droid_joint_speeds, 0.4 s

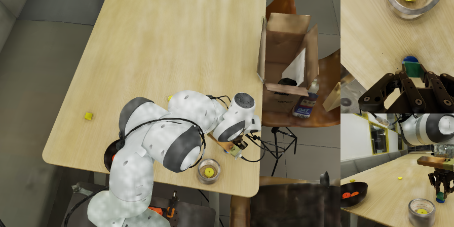R joints -11 15 -19 -133 10 148 -8, 447 -272 34, 0 0 -100, 51 86 0, 31. Camera -206 -173 1297, 51 12 -85, 23 -97 0

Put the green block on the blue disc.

[0.01, 0.01, -0.01, 0.00, 0.00, 0.01, 0.00, 0.40]
